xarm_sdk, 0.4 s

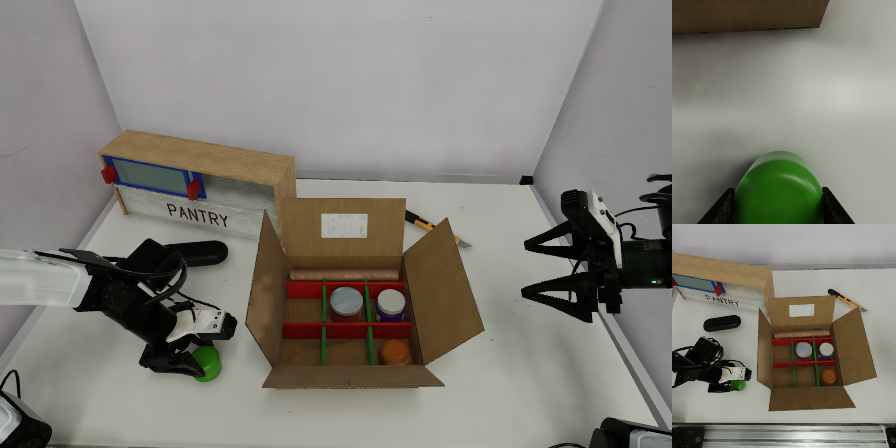R 190 -279 274, 30 85 -42, -94 33 0, 85. L 180 204 34, -2 -50 -86, -100 2 1, 51. Camera -183 -18 678, 74 0 -67, 2 -100 2
right.set_servo_cartesian([190.0, -278.8, 273.8, -179.4, 65.1, -108.9])
right.set_gripper_position(765)
left.set_servo_cartesian([179.9, 204.1, 34.0, 179.3, -30.2, -90.8])
left.set_gripper_position(459)

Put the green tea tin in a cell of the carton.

right.set_servo_cartesian([189.9, -278.6, 274.1, -179.1, 65.2, -108.6])
right.set_gripper_position(771)
left.set_servo_cartesian([169.4, 211.3, 60.9, 176.3, -28.3, -89.3])
left.set_gripper_position(320)
